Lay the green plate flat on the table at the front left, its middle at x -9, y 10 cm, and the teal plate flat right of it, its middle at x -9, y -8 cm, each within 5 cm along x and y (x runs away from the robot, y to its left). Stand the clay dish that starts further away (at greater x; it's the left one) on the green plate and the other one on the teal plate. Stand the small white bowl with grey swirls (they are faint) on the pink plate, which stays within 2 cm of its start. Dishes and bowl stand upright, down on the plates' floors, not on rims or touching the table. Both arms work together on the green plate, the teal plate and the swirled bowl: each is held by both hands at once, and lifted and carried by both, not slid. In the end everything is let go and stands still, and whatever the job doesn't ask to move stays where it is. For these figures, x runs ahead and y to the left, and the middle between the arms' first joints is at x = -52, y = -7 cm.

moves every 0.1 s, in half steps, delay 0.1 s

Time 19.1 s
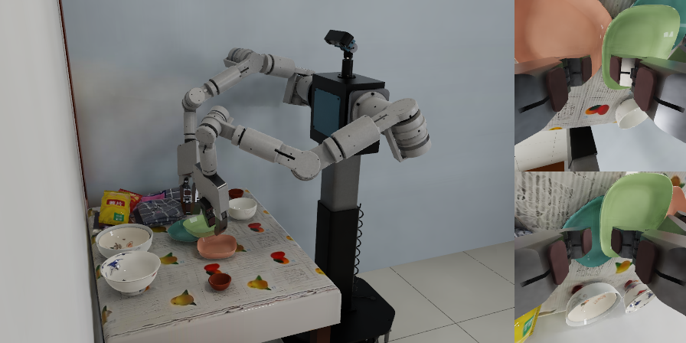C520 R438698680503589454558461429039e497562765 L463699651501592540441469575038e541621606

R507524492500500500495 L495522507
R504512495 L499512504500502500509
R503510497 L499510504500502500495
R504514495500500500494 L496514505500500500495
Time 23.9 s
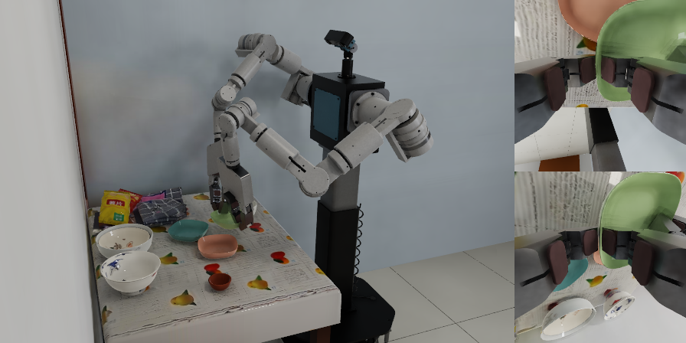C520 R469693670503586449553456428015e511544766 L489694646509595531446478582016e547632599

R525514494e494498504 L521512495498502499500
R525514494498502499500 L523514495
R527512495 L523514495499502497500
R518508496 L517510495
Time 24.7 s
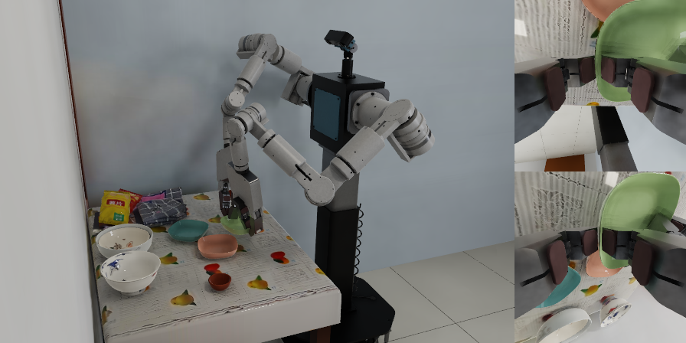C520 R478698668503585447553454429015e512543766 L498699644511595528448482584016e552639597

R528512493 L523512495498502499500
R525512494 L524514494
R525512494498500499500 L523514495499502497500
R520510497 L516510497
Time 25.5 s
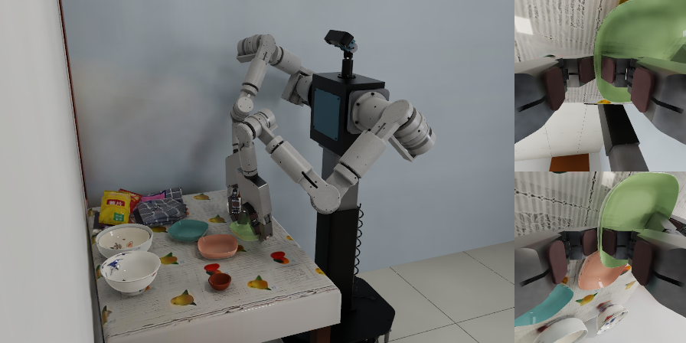C520 R488703666504584445551452429015e511544765 L507704641513596525450484585016e556645595

R525514494 L523514495
R527514495 L523514495496502499500
R527514495498500499500e485508505 L524514494
R518510496e483506507 L514510497
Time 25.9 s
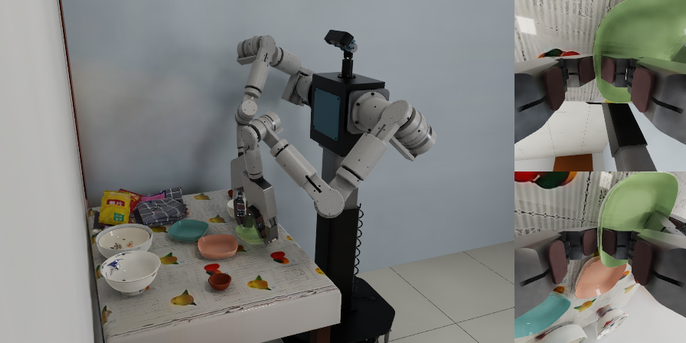C520 R493706664504583445551451429015e510546765 L512707640514596523452487586016e559648595

R518512498 L511512498
R516516497 L514516497498502499500
R513518498 L511518498
R507516498 L504518499
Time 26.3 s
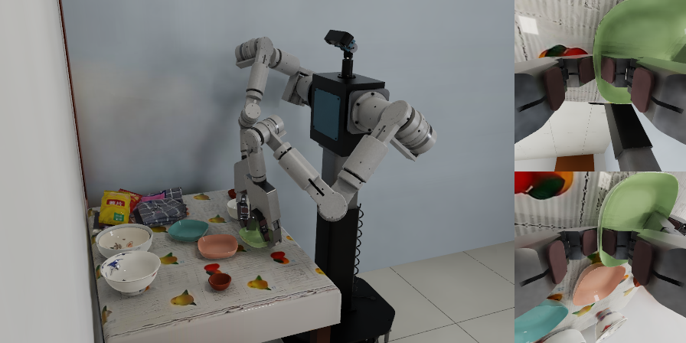C520 R496708664504583444550450429015e508547765 L515710640515596522452487587016e561650594

R503512499 L503514499
R503510499 L502510501
R498506506498500499508 L504504495500500500508
R492500512498500499508e482500515 L508500488500500500508
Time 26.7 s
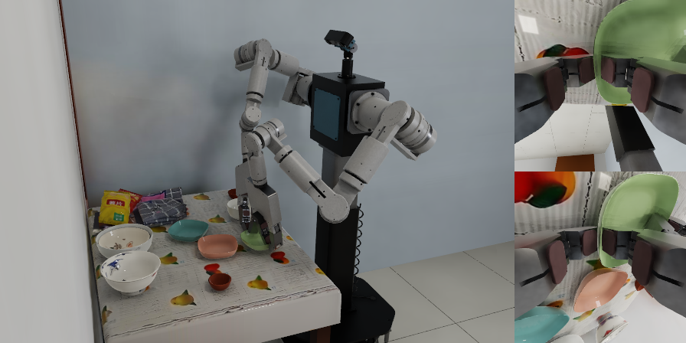C520 R497711664505583444550450430018e507549764 L515712640515596522452488587019e563652594

R494496511501502498508 L505496491500500500507
R496492505500502500509 L504492495500500500509
R494476506500500500507 L505478491500500500507
R493464513500500500509 L507464487500500500507
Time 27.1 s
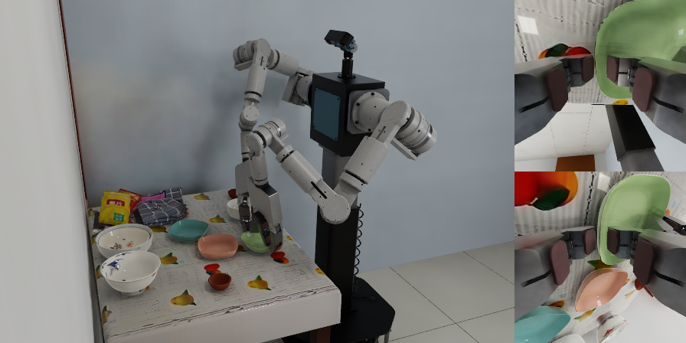C520 R497711665505583444550449430025e505549766 L516712639515596523452487587028e563652593

R489442513 L507442487
R490424511 L506426489
R492426510500498500525 L496426499500500500525
R492432510499500502525 L491432507500500500523
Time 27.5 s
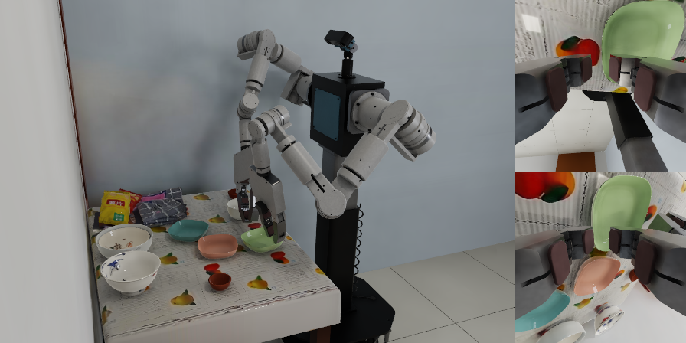C520 R496697668505582444550449430042e512538770 L518698636515596522452487587044e559646592

R489424530499500502528 L485422518499500502528
R489412549500500500522 L480414531501500503526
R485422559500502500530 L473424541501500503531
R485434560499500502523 L470436549500500500522e460436522
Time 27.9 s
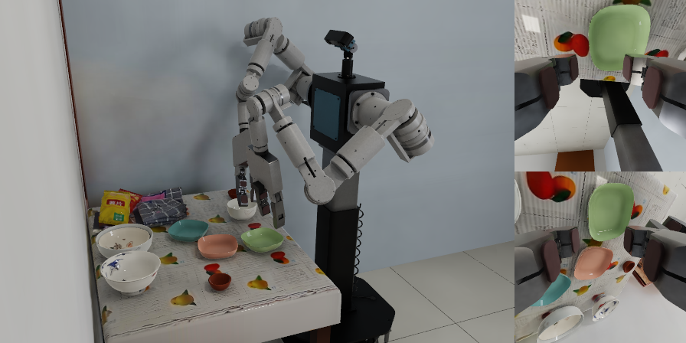C520 R495681675506583444550449430087e519527778 L515682641514596523452487587087e551636596

R492464535499500502507 L484464528500502500507e478458507
R495490507 L494490504
hold
hold
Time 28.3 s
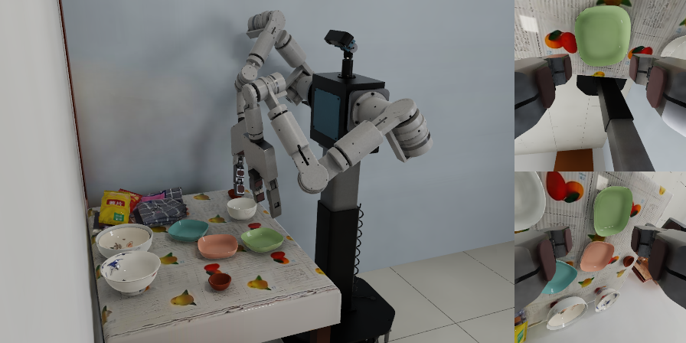C520 R492674682505582444550449430101e521521786 L511675647514596523452486587102e546628598

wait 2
R496504511502504494500e496502501
R487518542508518484500e489506502
R475536582515534471500e479508505
R471544615519544460500e470514506
R470546636523554453500e465516509
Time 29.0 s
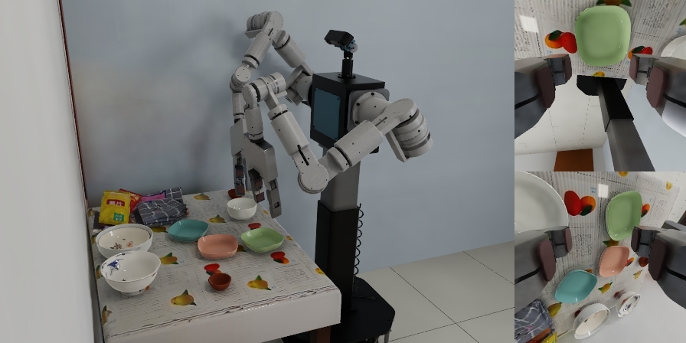C520 R490679695509586449528449419101e519523786 L511675646514596523453486587102e546628598

R475542646526558452500e462518510
R485534641525558454500e464518512
R493522621523552459500e468516512
R500514596518540468500e475514510
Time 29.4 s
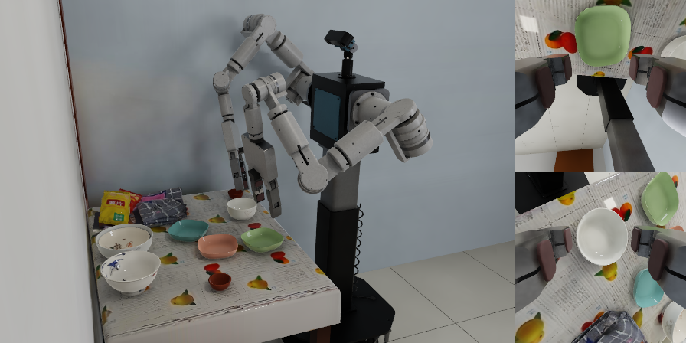C520 R487687725521589459474465410101e512526788 L511675646514596523453486587102e546628598

R498506559511524481500e485508505
R499502521505508493500e495502502
hold
hold
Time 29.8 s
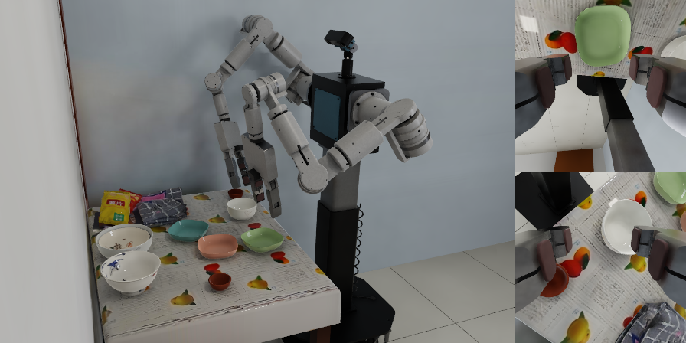C520 R487688735526589462457475413101e508528789 L511675646514596523453486587102e546628599

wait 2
L494504511501504503500e498500506
L476510542502514507500e491498518
L455520577504530512500e484494533
L437528605506542519500e479492546
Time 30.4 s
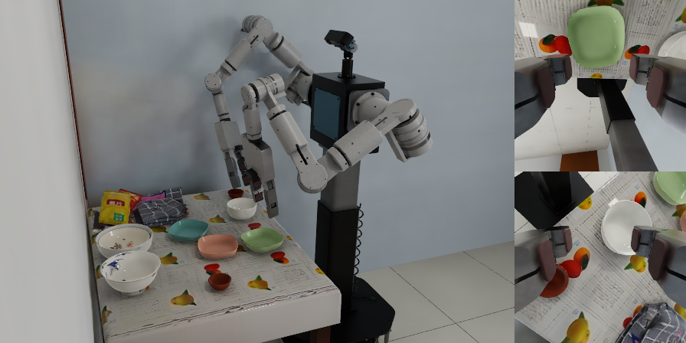C520 R487688735526589462456475413101e508528789 L508677652513596523461484591102e545628601

L429532621504548525500e477492553
L427534627503552529500e477490560
L431532622500552530500e481490559
L440528608497548526500e483488553
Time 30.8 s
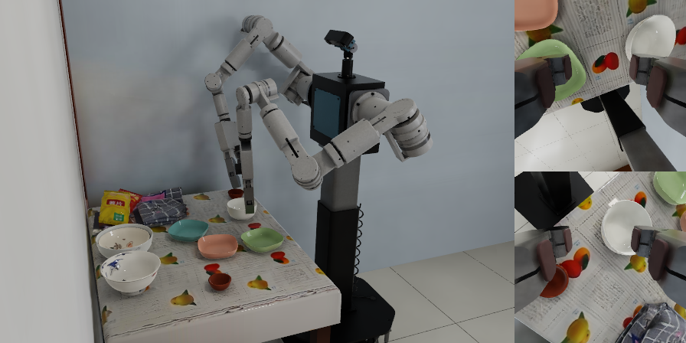C520 R487688735526589462456475413101e508528789 L492683678502597523501477597102e540626612

L452520587498538523500e487488542
L474510550497522514500e493494525
L494504517499508504500e498496512
L499500504
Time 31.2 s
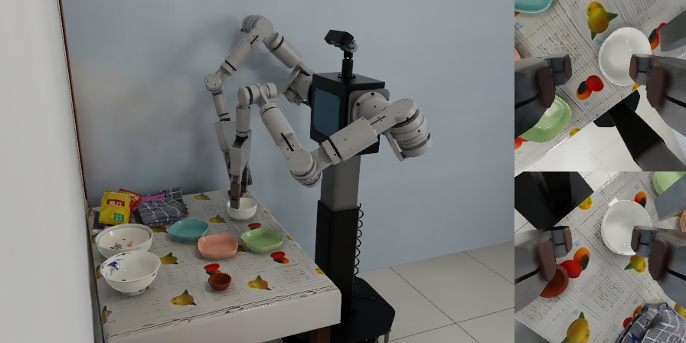C520 R487688735526589462456475413101e508528789 L484687694494597523528480594102e538625620

hold
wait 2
R505500491 L498508506
R513502481 L497516509
R513502481 L497514509500502500500
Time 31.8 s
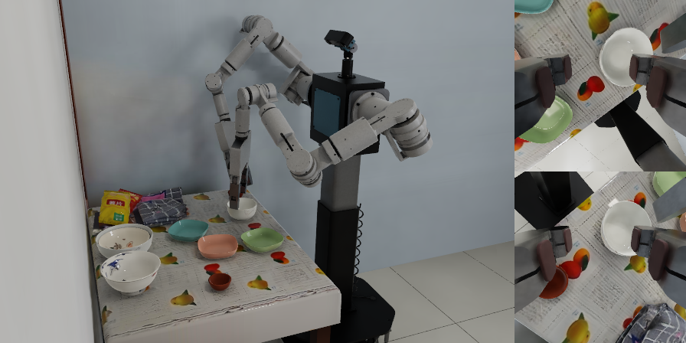C520 R488688734526589462456475413101e508528789 L483688694494597522527480594102e538625620

R513504481500500500478 L497516509500504500480
R514508479500502500478 L496520511500502500480
R509506486 L498514506
R508510488501500498482e487506506 L498514506500502500484
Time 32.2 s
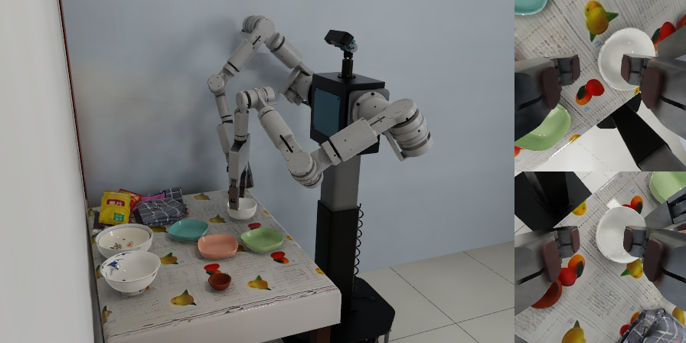C520 R490689730526589461456475414080e510528787 L482692696494597522529480594079e538626621

R510516484501500498479e482508504 L497520508502502501481
R507510487 L501512504
R505514493498500499487 L501512503500500500485
R506522489498500499485 L498518506500502500487
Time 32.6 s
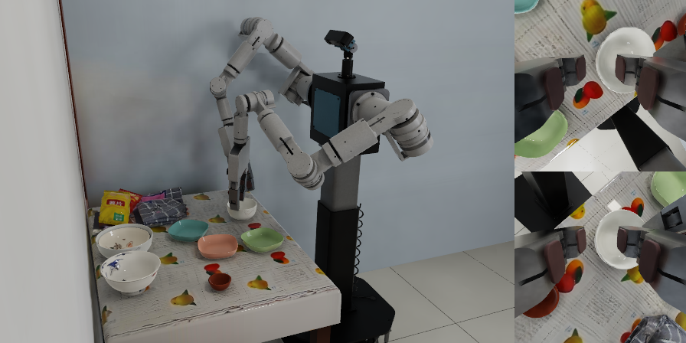C520 R492692727526588462455476414051e508530787 L482695698494597523530479593048e539628622

R505516493 L499514504500502500506
R501518496 L501512503
R501524496 L501516503
R502522494 L501514503
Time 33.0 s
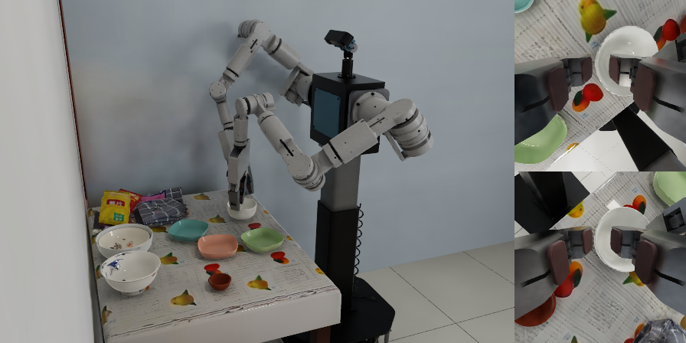C520 R492696726527588461455476414040e505532786 L482697699494597523531479593038e539629622

R501522496500500500496 L501518503500502500496
R501524498500500500494 L501524503
R502514501 L502514501500500500509
R501514498500500500496e483510505 L500514500500500500496
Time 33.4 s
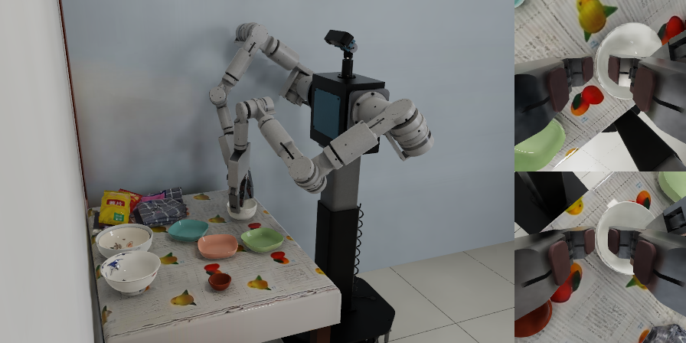C520 R492701726527588461454476414030e503535785 L482701699494597524532479593033e540631622

R499518497e482514504 L499518502
R500510500501498498507 L502512501501500498506
R500510500 L502512501500500500505
R499516497 L499514502
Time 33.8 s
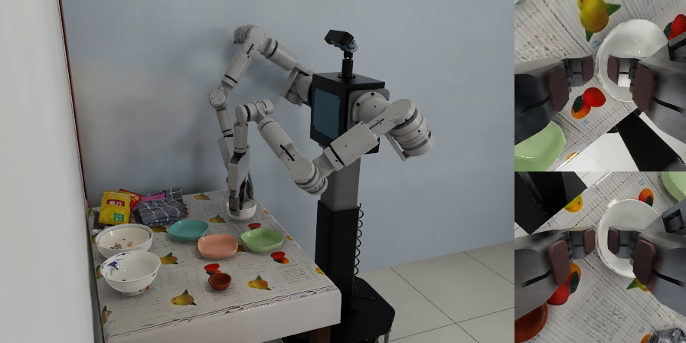C520 R492704725527588461455476414027e500537785 L482704699494597523532480593031e541633622

R501512498500500500496 L501512503500500500495
R503508499 L502508501
R500504500 L502504501500500500496
R500502500500500500495
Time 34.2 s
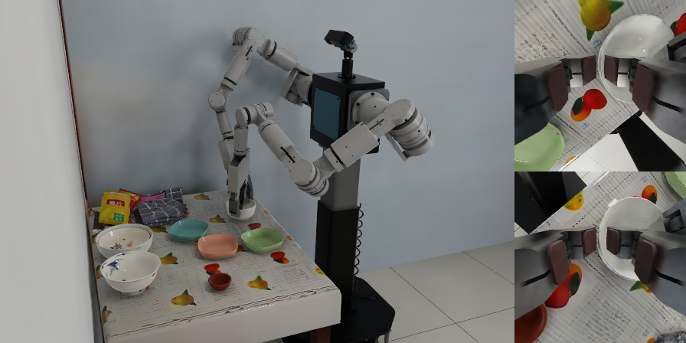C520 R492706725527588462455476414022e499538784 L482706699494597523531480593018e541634622

R500500500500500500494 L500502500501500498506
R500500500500500500507
hold
L500500500500500500507
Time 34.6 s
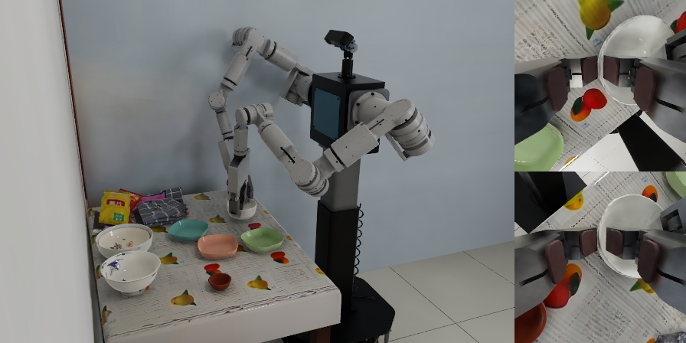C520 R492706725527588462455476414015e499538784 L482707699494597523531480593016e541634622

hold
hold
hold
hold
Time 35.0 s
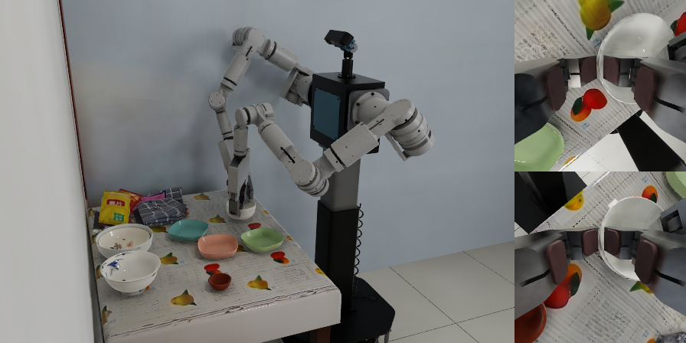C520 R492706725527588462455476414015e499538784 L482707699494597523531480593016e541634622

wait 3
R499500497 L499500502
R499494497 L501494503
R498488499 L501488503e501502509
R498470499 L499470502e495492509
R499454497 L501452504
R499470497 L498470499
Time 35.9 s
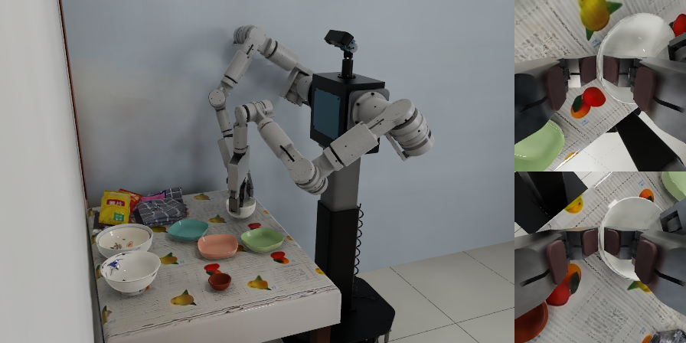C520 R492702725528588462455477414015e501537785 L482703699495597523531480593016e541633623

R498492499 L498492499
hold
hold
R496486482497502501500 L495488483
R490474462 L489474464
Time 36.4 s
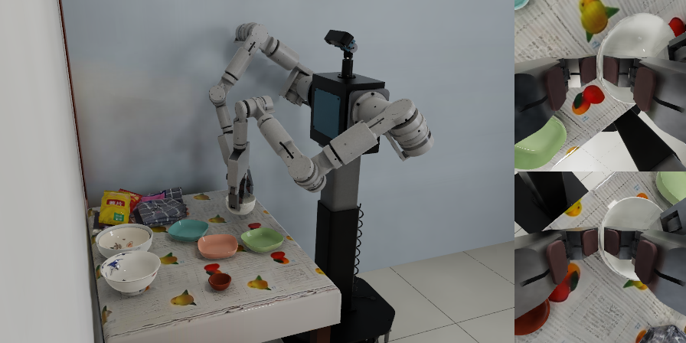C520 R492699724527588461455476414015e503534785 L482700698495597523531480593016e540631622

R488466451495502502500 L485464452
R484460443495502502500 L484462443497500501500
R485460441495502502500 L482458443
R485460441495502502500 L482458443
